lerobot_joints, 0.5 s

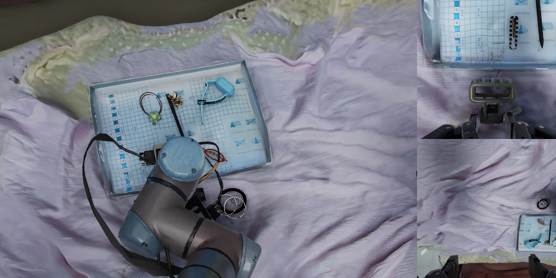R joints 45 -127 111 -94 -69 -40, 375 -333 456, 48 2 -88, 0 100 2, 88. L joints 52 -73 114 -126 -83 141, 491 104 91, -1 15 -99, 2 -99 -15, 38. Camera 126 94 1396, 36 -8 -93, -21 -98 0
{"right_j1.pos": 45.2, "right_j2.pos": -127.0, "right_j3.pos": 111.1, "right_j4.pos": -94.3, "right_j5.pos": -69.4, "right_j6.pos": -40.3, "right_grip.pos": 100, "left_j1.pos": 51.9, "left_j2.pos": -72.9, "left_j3.pos": 114.0, "left_j4.pos": -126.0, "left_j5.pos": -83.3, "left_j6.pos": 141.3, "left_grip.pos": 43}

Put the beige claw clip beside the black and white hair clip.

{"right_j1.pos": 45.2, "right_j2.pos": -127.0, "right_j3.pos": 111.1, "right_j4.pos": -94.3, "right_j5.pos": -69.4, "right_j6.pos": -40.3, "right_grip.pos": 100, "left_j1.pos": 58.6, "left_j2.pos": -73.2, "left_j3.pos": 105.8, "left_j4.pos": -119.6, "left_j5.pos": -83.8, "left_j6.pos": 148.6, "left_grip.pos": 0}
